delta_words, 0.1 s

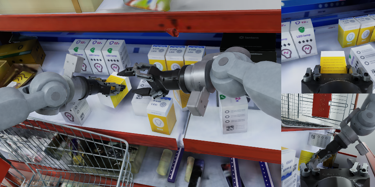R -144 527 613, -88 25 40, -30 -95 -8, 77. L -205 644 746, 41 62 66, 84 3 -54, 54. Camera 705, -14 68 72, 98 20 0

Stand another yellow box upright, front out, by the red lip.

R down 1 near 1 tipaway 0 close 4 L right 5 up 13 near 6 tipaway 6 cw 7 tipleft 2 close 5
